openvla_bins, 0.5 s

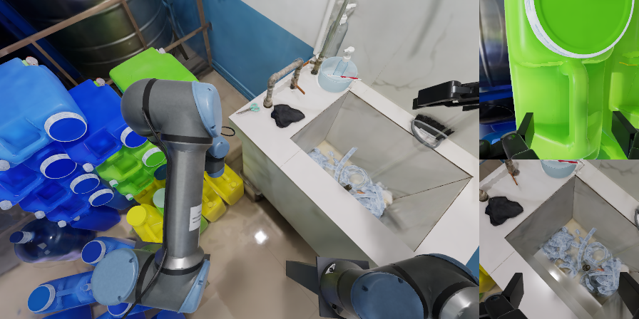R 396 -108 414, 7 -5 100, 100 5 -7, 88. L -264 -198 924, -63 -52 58, 23 59 77, 74. Camera 753, -4 -41 -91

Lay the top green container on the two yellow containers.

128 128 128 128 128 128 255 124 121 143 142 116 133 188
